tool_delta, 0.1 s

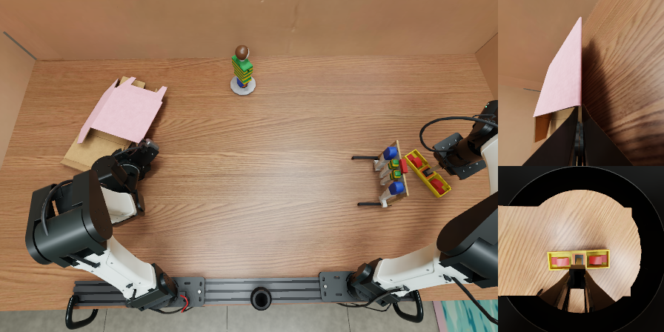R 529 688 263, 26 96 14, 48 0 -88, 20. L -349 745 344, -14 37 92, 61 77 -21, 3. Camera 784, 0 94 35, 100 0 0

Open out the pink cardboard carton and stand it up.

R500500500500500500493 L500500500500500500497
